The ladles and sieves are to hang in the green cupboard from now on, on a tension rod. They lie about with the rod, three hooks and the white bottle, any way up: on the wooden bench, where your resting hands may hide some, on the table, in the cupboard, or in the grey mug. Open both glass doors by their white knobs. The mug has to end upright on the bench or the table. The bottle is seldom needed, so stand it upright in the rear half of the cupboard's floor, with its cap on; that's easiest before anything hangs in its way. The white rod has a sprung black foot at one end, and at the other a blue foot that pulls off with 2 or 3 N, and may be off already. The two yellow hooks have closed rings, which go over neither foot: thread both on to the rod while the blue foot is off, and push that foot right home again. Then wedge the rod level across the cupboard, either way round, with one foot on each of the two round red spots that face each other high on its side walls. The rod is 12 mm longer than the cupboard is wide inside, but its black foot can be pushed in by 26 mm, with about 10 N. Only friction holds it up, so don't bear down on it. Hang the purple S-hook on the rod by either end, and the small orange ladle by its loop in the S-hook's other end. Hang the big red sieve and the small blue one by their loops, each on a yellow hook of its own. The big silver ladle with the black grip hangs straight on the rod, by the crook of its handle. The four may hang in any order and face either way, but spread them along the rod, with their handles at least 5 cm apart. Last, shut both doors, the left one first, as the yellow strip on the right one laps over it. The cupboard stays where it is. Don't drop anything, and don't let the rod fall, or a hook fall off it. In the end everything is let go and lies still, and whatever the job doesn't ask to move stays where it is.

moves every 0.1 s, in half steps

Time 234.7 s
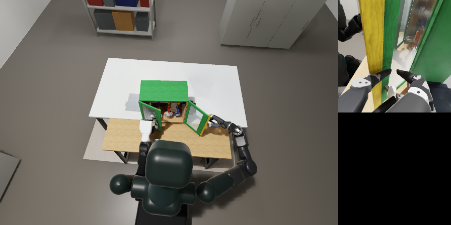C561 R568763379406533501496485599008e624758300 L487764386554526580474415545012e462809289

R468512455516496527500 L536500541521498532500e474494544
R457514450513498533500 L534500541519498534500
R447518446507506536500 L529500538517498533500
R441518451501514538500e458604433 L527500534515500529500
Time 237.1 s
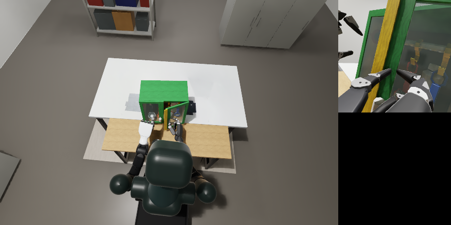C561 R511766386436477574577476559008e556807291 L483759379540524588505403525042e448810289

R475490530502510502500 L488510483
R480492526502508502500 L495510494
R484492520502506502500e465492515 L498506498
R485492513502504502500 L500504498
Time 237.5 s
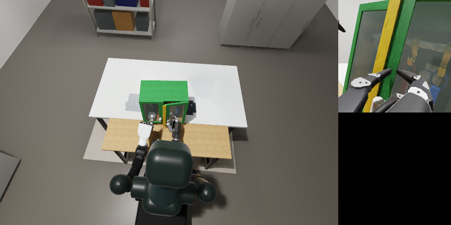C561 R509766391442477578581476553008e549806294 L482760378540525588504403525042e447810287

R487492511500504502500 L500504498
R487492511 L500504498
R487492511502504500500
R489492507
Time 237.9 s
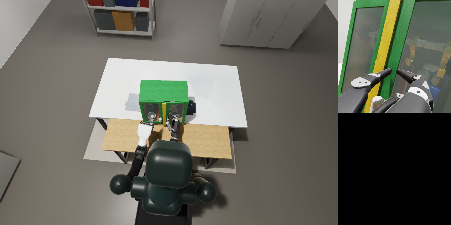C561 R508766394445477580583476550008e546805296 L482760378540525588505403525043e447810287

R488492505
R489492507502500500500
R488492505
R488492501e503496510
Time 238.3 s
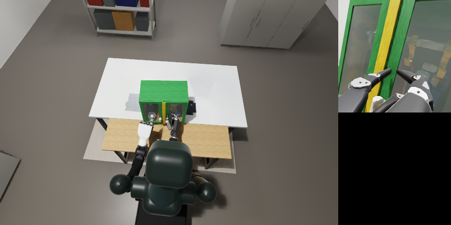C561 R508766395447477581584477548008e545804297 L482760378540525588505403526043e447810287

R490492497e507498507
R490494497
R490496497
R490496497
R490496497
R492496497
R496496498
R500496500
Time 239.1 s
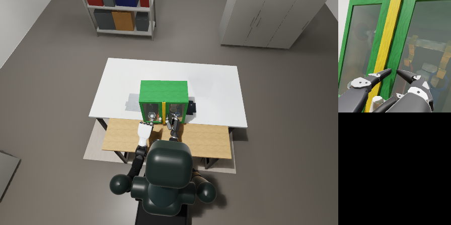C561 R508766396447477581584476548008e546804298 L482760378540525588505403526043e447810287

R504496500
R510496501
R510496501
R511496507
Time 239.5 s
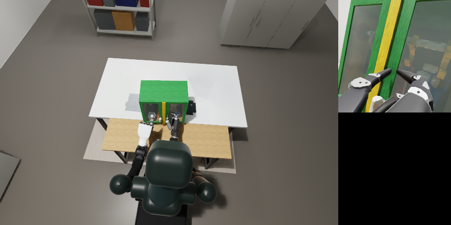C561 R508766396445477580583476550008e547804298 L482760378540525588505403526043e447810287

R511496513
R509498513
R509500513
R500500500500500500500
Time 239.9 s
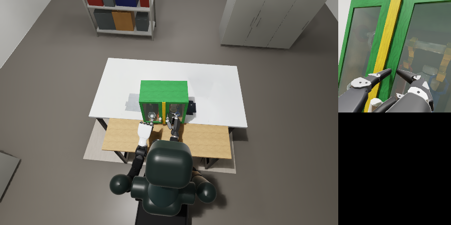C561 R508765396445475580583475550008e548804299 L482760378540525588505403526043e447810287

R500500500
R504500500
R504502500
R504502500
R504502500
R504502500
R509502491
R515502483
R525508470
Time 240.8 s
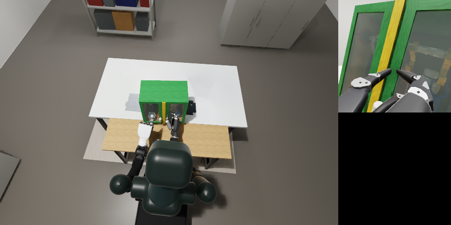C561 R508763394443474578582475552008e549804297 L482760378540525588505403526043e447810287

R539518462
R550528453496506498517
R548528450496506498517
R544526454498506498508
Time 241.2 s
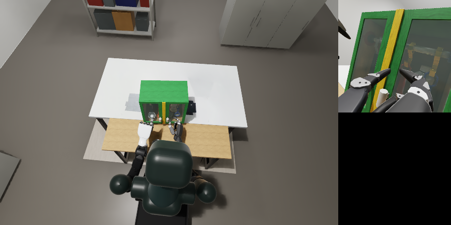C561 R513764385443474578582475551016e553807289 L482760378540525588505403526043e447810287

R532522475
R528518479496504498528
R524510478498504498528
R526510476498504498513e499508462
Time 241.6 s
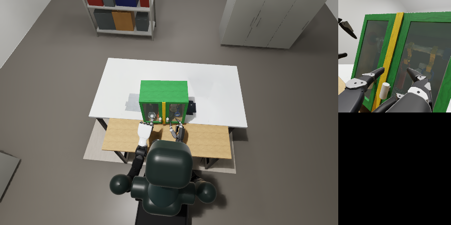C561 R516765379442474578582475552041e555809284 L482760378540525588505403526043e447810287

R522512482e495508464
R525512486496506502500
R521510486
R521510488
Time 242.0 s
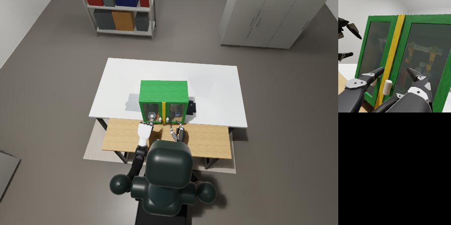C561 R517766376443474578582476552041e555810279 L482760378540525588505403526043e447810287

R519510488
R519510490
R518510494e492502479
R516510499e491502485
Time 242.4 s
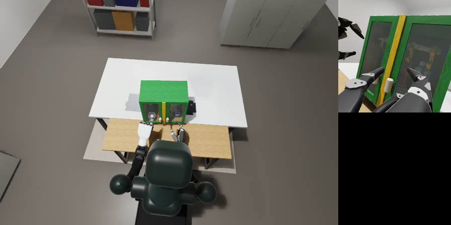C561 R518766374442475578581475552041e555810277 L482760378540525588505403526043e447810287

R516508501
R512504501
R512504503
R512506503
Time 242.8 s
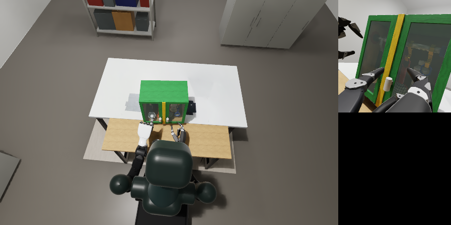C561 R519767374443475578582476552041e554810276 L482760378540525588505403526043e447810287

R508504501
R506502499
R504502502
hold
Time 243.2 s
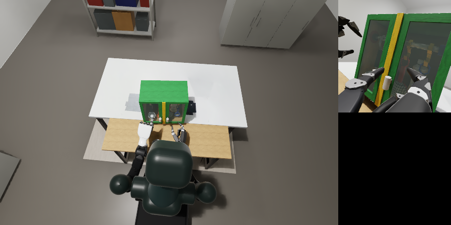C561 R519767374444475579582476551041e554810276 L482760378540525588505403526043e447810287

hold
hold
hold
hold
